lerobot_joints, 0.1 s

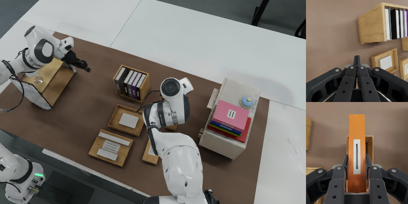R joints 40 -5 -22 -125 -15 144 24, 591 -220 210, 43 4 -90, 10 -100 0, 27. L joints -19 -3 12 -121 -38 129 23, 591 292 201, 22 -49 -84, -14 -87 47, 1. Camera 5 -341 1189, 46 19 -87, 38 -93 0
{"right_j1.pos": 40.3, "right_j2.pos": -4.9, "right_j3.pos": -22.2, "right_j4.pos": -125.0, "right_j5.pos": -14.5, "right_j6.pos": 144.2, "right_j7.pos": 24.2, "right_grip.pos": 31, "left_j1.pos": -18.6, "left_j2.pos": -2.6, "left_j3.pos": 11.7, "left_j4.pos": -120.8, "left_j5.pos": -38.2, "left_j6.pos": 128.5, "left_j7.pos": 23.2, "left_grip.pos": 1}

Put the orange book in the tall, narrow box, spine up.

{"right_j1.pos": 39.7, "right_j2.pos": -6.6, "right_j3.pos": -21.8, "right_j4.pos": -128.8, "right_j5.pos": -18.8, "right_j6.pos": 148.7, "right_j7.pos": 28.0, "right_grip.pos": 0, "left_j1.pos": -18.6, "left_j2.pos": -2.6, "left_j3.pos": 11.7, "left_j4.pos": -120.8, "left_j5.pos": -38.2, "left_j6.pos": 128.5, "left_j7.pos": 23.2, "left_grip.pos": 1}
